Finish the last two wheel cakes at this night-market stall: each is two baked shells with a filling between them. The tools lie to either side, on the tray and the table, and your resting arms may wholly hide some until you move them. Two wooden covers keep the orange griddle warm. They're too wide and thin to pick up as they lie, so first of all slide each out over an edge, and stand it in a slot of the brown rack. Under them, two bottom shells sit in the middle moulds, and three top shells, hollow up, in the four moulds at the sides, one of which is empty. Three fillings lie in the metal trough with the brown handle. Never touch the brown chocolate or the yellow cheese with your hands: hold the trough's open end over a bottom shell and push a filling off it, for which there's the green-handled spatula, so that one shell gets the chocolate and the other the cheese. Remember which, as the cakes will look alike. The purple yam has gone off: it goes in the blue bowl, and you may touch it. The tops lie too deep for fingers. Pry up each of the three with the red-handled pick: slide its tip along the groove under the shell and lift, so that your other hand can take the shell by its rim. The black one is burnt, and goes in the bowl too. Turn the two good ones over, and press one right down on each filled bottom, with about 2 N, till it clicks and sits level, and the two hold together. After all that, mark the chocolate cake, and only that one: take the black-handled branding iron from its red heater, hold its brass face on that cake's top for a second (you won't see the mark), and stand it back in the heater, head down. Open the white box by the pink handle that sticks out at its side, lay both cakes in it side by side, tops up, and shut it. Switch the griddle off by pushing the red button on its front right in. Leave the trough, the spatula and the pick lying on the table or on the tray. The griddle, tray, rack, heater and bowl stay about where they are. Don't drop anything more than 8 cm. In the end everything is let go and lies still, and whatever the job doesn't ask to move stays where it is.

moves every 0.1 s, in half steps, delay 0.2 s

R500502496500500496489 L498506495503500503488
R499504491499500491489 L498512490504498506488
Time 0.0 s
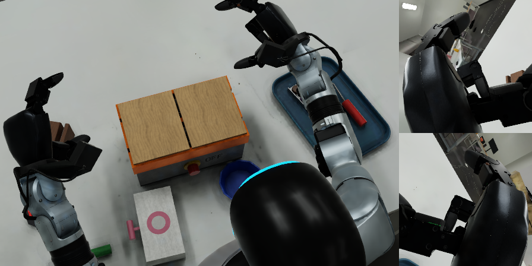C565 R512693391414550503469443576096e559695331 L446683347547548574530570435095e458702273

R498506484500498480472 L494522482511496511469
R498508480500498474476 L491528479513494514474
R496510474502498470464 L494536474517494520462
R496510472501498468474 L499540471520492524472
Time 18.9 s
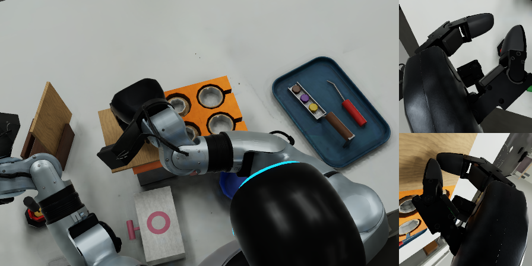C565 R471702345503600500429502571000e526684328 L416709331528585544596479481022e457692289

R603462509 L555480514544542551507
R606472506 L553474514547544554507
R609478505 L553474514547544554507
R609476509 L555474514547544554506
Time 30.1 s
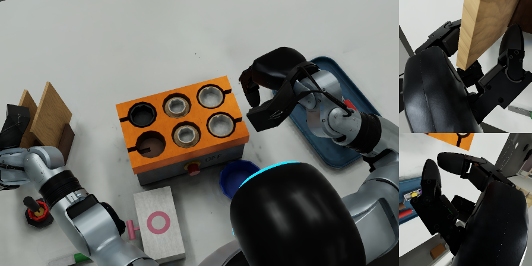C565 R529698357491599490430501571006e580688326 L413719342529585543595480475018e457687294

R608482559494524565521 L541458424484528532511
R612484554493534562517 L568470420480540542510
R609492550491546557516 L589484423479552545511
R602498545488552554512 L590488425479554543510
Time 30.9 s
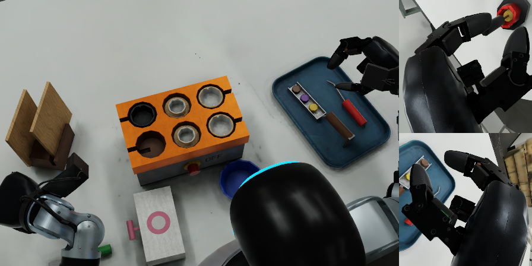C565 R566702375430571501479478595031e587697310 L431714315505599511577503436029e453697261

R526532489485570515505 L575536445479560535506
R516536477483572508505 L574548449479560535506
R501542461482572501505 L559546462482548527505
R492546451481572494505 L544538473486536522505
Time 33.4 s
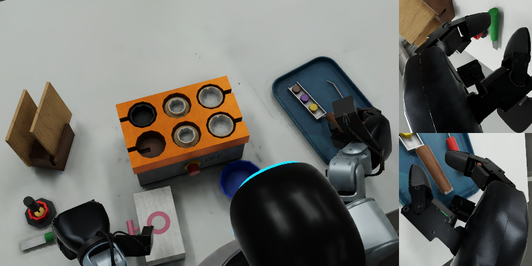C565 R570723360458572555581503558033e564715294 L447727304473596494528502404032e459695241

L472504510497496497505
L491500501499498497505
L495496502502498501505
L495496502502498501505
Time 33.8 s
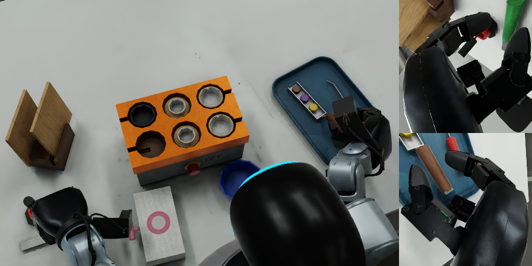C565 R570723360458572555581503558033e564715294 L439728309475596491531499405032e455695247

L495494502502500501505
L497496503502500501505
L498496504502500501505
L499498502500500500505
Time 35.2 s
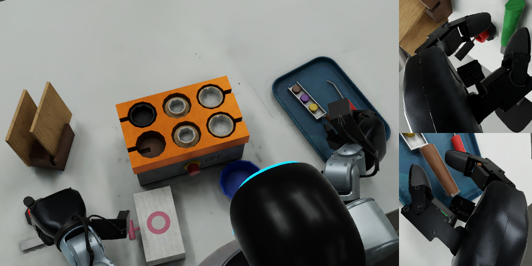C565 R569727361459572556582503557033e561715293 L437731310474596493532501405032e456696247

R495508507502500501469 L501512498500502500469
R496502505502500501480 L503506499500502500481
R497500503499500502487 L503504499498502499488
R497500503499500502487 L503504499499500497488
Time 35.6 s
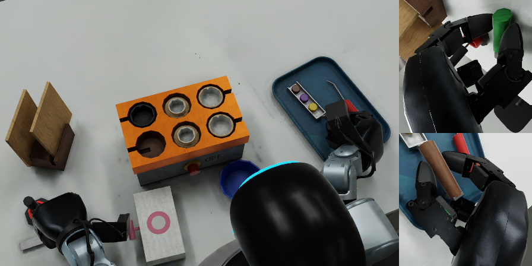C565 R569730362460572556582502557017e559716292 L437735309474596492532501405016e457698248

R497502503499500502487 L503504499499500497488
R497500503 L503504499
L503504499
R498496499 L503498499
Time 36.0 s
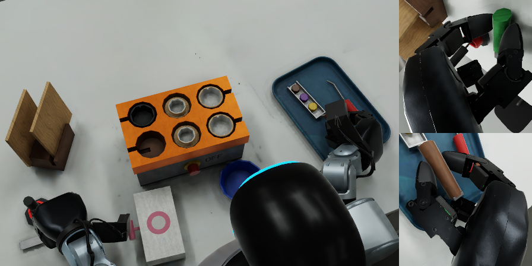C565 R569730363460572556583502556017e559716293 L437735309474596492532501405016e457698247

R498492499 L503494499
R498476499 L503478499
R499460502 L503462499
R502442501 L499442502
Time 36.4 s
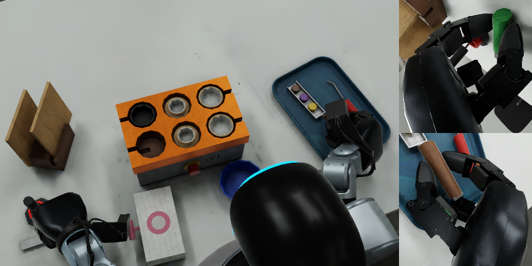C565 R569729362459572556583504556017e560716294 L437735309475596491532500405016e457697247

R503434499 L499430502
R503456497 L499450502
R503480497 L501472503
R503496497 L499490502
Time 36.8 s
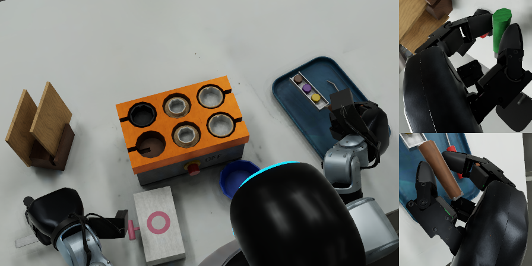C565 R568720363459572556582503557017e563715298 L437727309475596490531499405016e455694247

R504494500 L497492501
R503498499 L497492501
L497492501
L499494502
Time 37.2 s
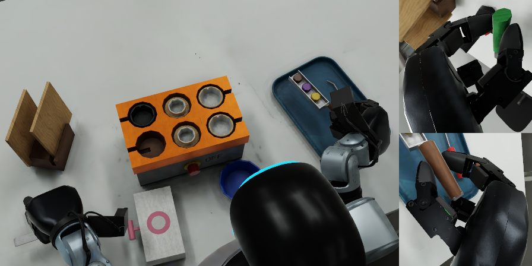C565 R568719363459572555582503557017e564714300 L437725309476597491532499405016e454693247

R502496501 L499496502
hold
hold
hold
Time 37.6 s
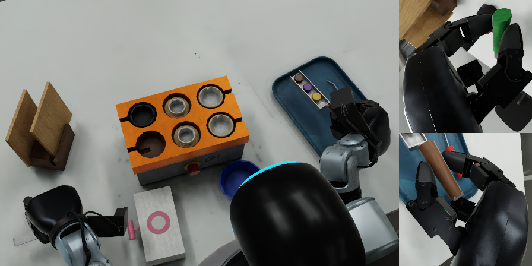C565 R568719363459572556583503556017e564714300 L437724309476597491532500405016e454693247

hold
R492488509502490501490 L504480506502502490490
R484478517501482503490 L510462513506504476490
R469460528501466503490 L524430521510510450490
R458450537499456502490 L534408527513512434490
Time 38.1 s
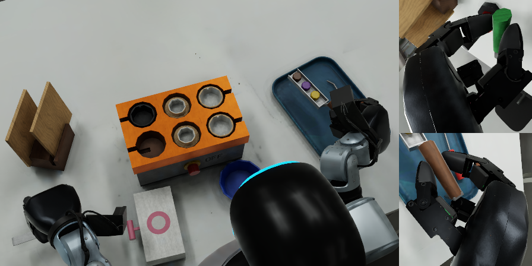C565 R567717364457571555580503560017e565714301 L437722309478597492532500405016e454692247

R452446536499450502490 L544392534515514424490
R448452530497448503490 L550394536516514420490
R441460521494448504490 L556402537513512419490
R435462514494444504490e504474541 L564408538513512419490
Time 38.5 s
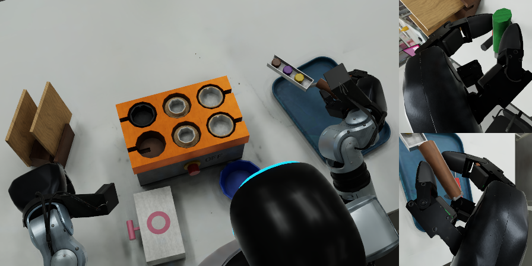C565 R560707370443570543561501579017e569709311 L443706315513599501525497403016e450689251

R435470505494444504490e493482532 L577420543510512420490
R442472499498448499490 L585428547509512421490
R444478489498448499490 L594440550507512427490
R438482482497446501490 L600450551505512432490
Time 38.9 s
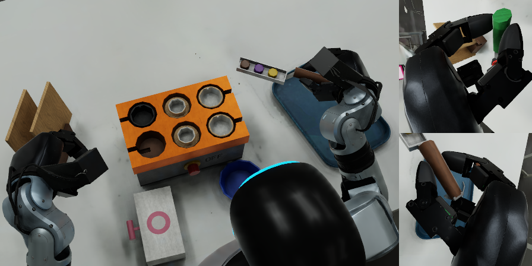C565 R548700373431569520530503595017e571704318 L454688324556583509517499401016e447688264

R436492473497444503490 L607462556503510442490
R435496468497444503490 L612468558503510451490
R435506458498444504490 L614480559502508460490
R435510453499444502490 L617484558501508466490
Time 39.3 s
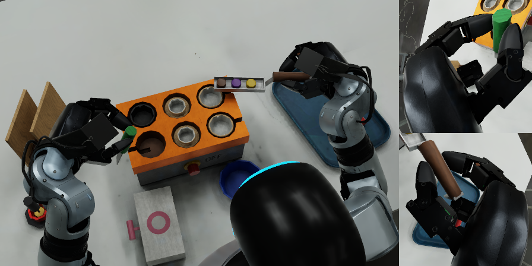C565 R538697369428570496498504600017e571703320 L472678334583555509511500401016e451690280

R448510459499454502490 L617492558500506474490
R462508467499464502490 L616498560501504483490
R480504481498480504490 L615504562498502488490
R491502492498492504490 L617506562499502491490
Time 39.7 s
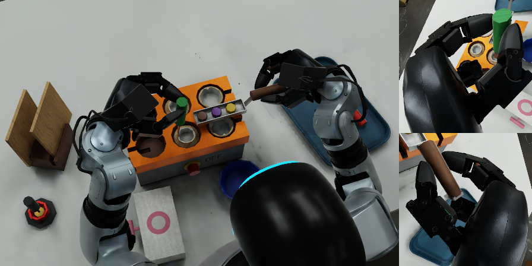C565 R528699362433570475469504595017e569704320 L493675344594535506506501400016e462693295

L596506551500502494490
L575506538501504498490
L545502521
L529498508503504503490
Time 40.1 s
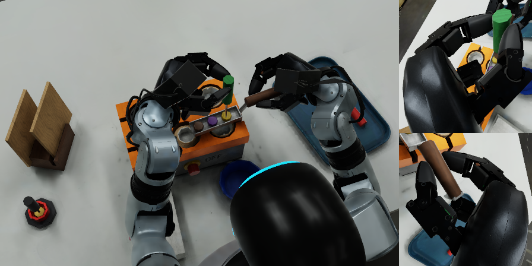C565 R526699360435570471463504593017e568705319 L510675354596526506506500400016e477694303

L518498499503504503490
L519496497503506503490
L519496495503508503490
L519496495503508503490
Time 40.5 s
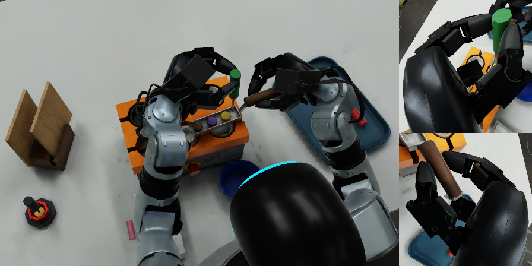C565 R526699360434569470462504593017e568705319 L512676357596526508508500400016e480694304

L517498496503506503490
L510498498
L505498498
hold
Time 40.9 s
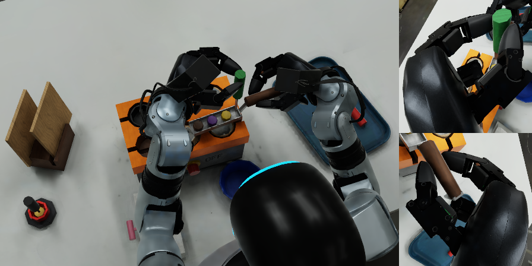C565 R526699360434569471463504593017e568705319 L514676356596528506506501400016e480694304

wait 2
R499504497 L499510502498504499490
R498508495 L497520503496508498490
R499506497 L496526500496508498490
L494528500
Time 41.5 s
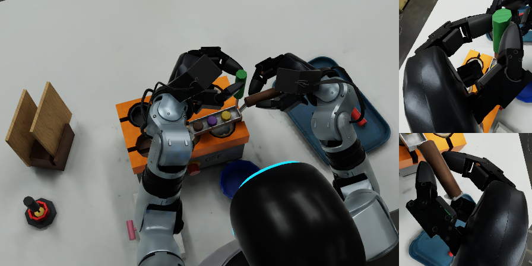C565 R526700360434569470463505593017e568705319 L515676356596528504504501400016e480694304

L494526498
L494524498
L483516493
L474510489
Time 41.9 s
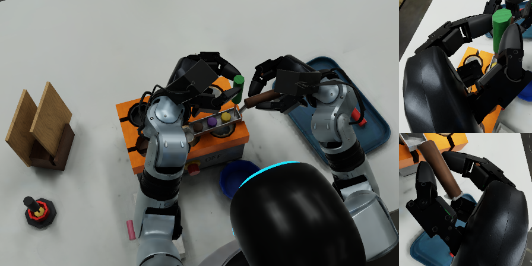C565 R526700360433568470463505593017e568706318 L514680356596528502502500400016e479696302

L469504485
L469500485
L479500489
L486500492
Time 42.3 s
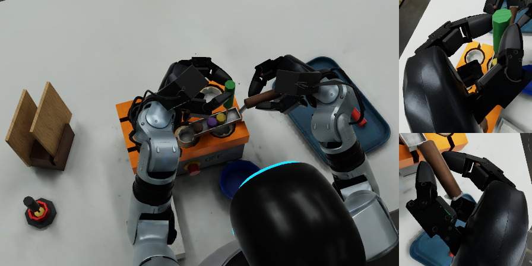C565 R526700360434569470463504593017e568706318 L510682355596528502502500400016e477698301

L490500493
L486502492
L484502491
L483500493
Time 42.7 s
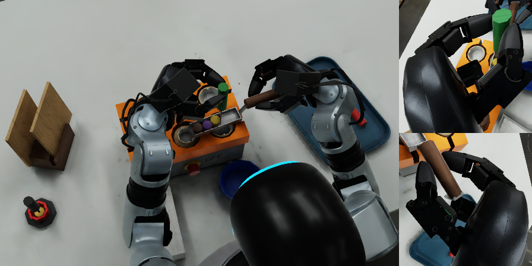C565 R526700360434569470463504593017e568706318 L507682354596528502502500400016e475698300

L483500493
L483502493
L484502491
L488502493
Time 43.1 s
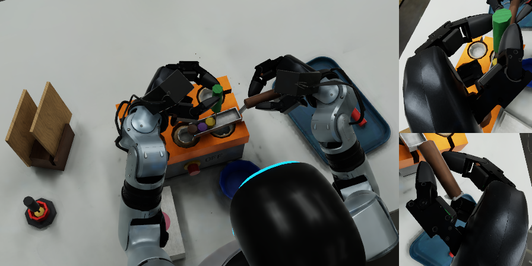C565 R526700360434569470463504593017e568706318 L505682353596528502502500400016e474698299

L493500495
L494500498
L496502498
L496502498
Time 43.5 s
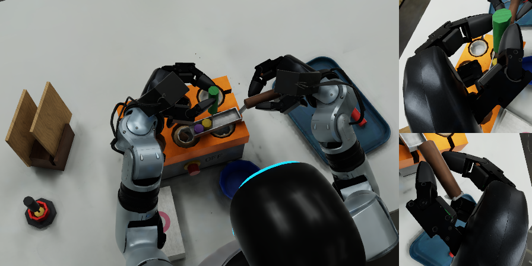C565 R526700360434569470463504593017e568706318 L503682352596528501501500400016e473698298

hold
hold
hold
hold
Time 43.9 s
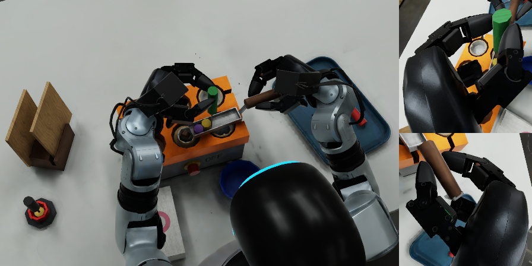C565 R526700360434569470463504593017e568705318 L503682352596528501501500400016e472698298

hold
R500496500 L504490502
R500492500 L510478502
R519484471501502498490 L526466494500502504490
R539478445499506497490 L541460485501506507490
R557486422501512498490 L563488459502514516490
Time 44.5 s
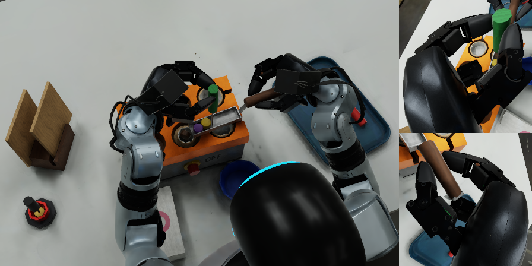C565 R526699359434569470463504593017e569705318 L504680352596527501501500400016e473697299

R564496414499514502490 L574518438501518522490
R569524425501518503490 L585544432502520525490
R570546436504520502490 L587554437503518523490
R566566452504524500490 L589564449500516522490
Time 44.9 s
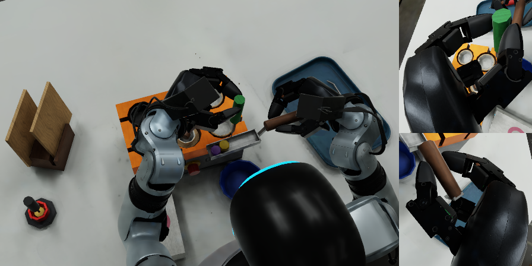C565 R535699346433569472468506594017e576707307 L515678344593536491490501400016e475696301

R563576464507524499490 L591566454501516522490
R548566473506520496490 L574554468503512519490
R537554479503514497490 L555542478503508512490
R521528487503506497490 L527522492501502507490
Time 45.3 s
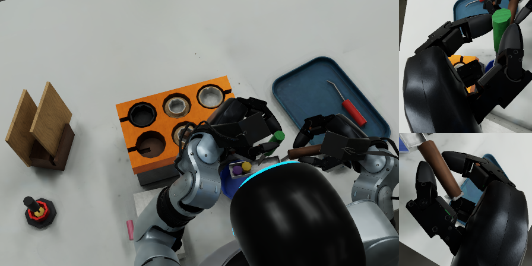C565 R547711337429568484483506598017e574711283 L531689334586547480478498403016e481700300

R510514491e488498482 L511510500
R504506495e492502494 L500502504
R503508493 L500500506
R505508493 L500498506
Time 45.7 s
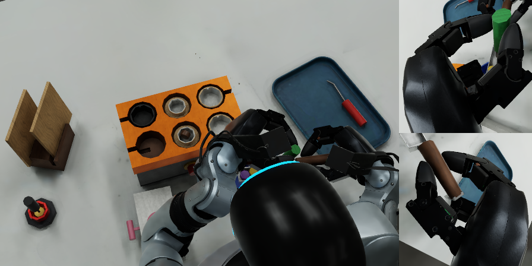C565 R550715336428569489487502599017e571711276 L537693331583551476474497404016e484701299

R505508493 L500498506
R502506494 L500500506
R502504496 L498500504
hold
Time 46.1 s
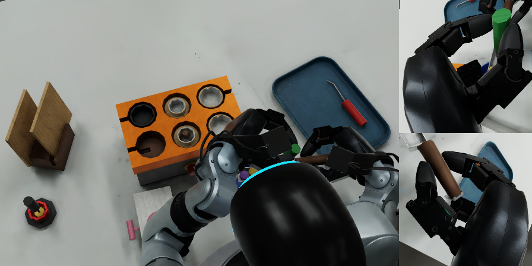C565 R550715335428569489487503599017e570711276 L536693332583551477475498403016e484701299

hold
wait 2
R503506499494504500490 L500504500504498500490
R505512498489506500490 L498512499506496502490
R503510497491506501490 L498516499507496503490
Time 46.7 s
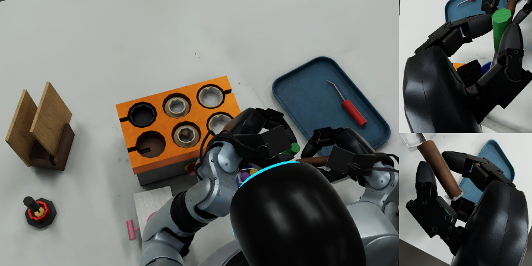C565 R550716335428569488488504599017e570711275 L536693332583551478476498403016e484701299

R501506498 L496518498507496503490
L496518498
L495520496
L495520496
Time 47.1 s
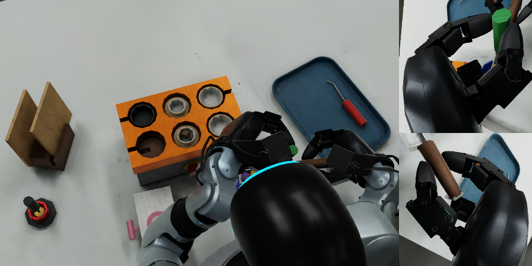C565 R550717335428568487490508599017e570711275 L536696332583553482479501402016e484704296

L494522498
L492512499
L490506498
L484504497
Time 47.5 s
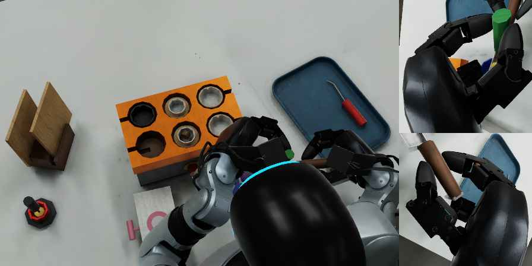C565 R550717335428568487490508599017e570711275 L535700332583554483479502402016e482706293

L480502496
Re490506504 L480502496
Re489506506 L483502495
L483502495
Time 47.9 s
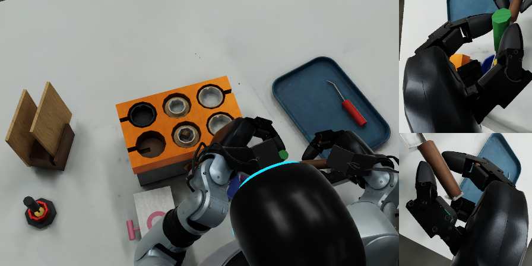C565 R551718334428568487491509599017e570711275 L532700332582554484479503402016e480706292

L483504495
L485502494
L492502494
L495502496
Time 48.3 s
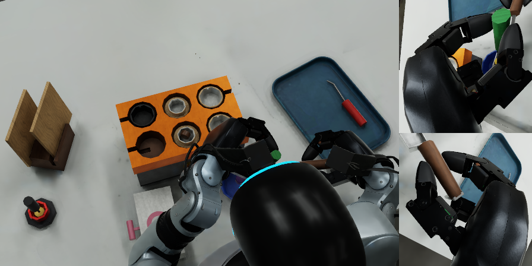C565 R551718334428568487491509599017e568711275 L529700332582554484479503402016e478706291

L500504496
L500504496
L500504496
L500504496
